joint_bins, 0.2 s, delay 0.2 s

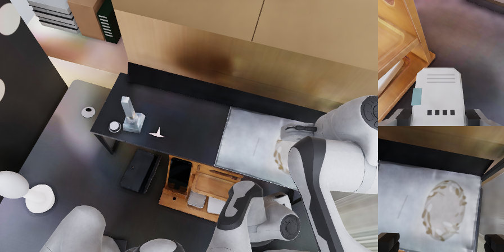R joints -1 -52 1 -152 0 114 45, 330 -313 433, 23 -1 -97, -2 -100 0, 78. L joints -114 45 42 -117 -7 146 -52, 227 -227 62, 39 18 -90, 39 -92 -1, 43. Camera 8 6 1133, 43 2 -90, 8 -100 1

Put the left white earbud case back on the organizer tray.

128 128 128 128 128 128 128 255 119 110 137 104 140 138 131 126
